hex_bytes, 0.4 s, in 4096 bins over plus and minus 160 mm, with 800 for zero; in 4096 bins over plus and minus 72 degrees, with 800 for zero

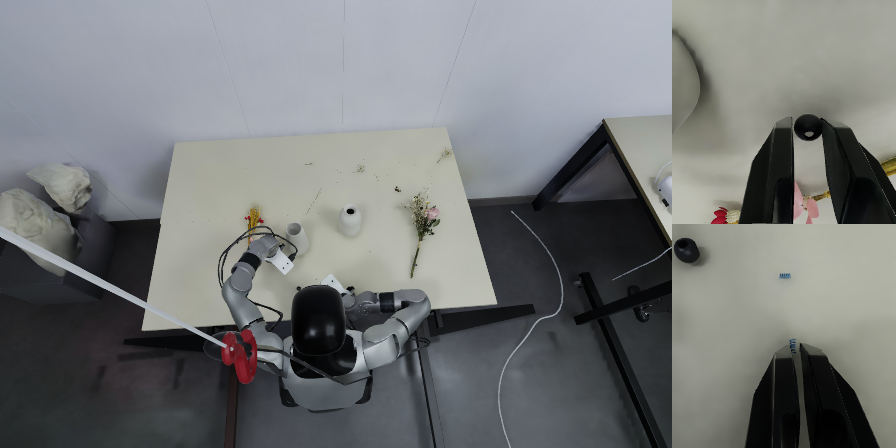R -31 1139 337, -46 70 54, 74 -4 67, 2. L -231 1134 446, -10 99 13, -66 3 -75, 15. Camera 1160, 0 89 46, 100 0 0

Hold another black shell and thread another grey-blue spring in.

92387273D99471B513FFF93379D6E49A578F988FFF
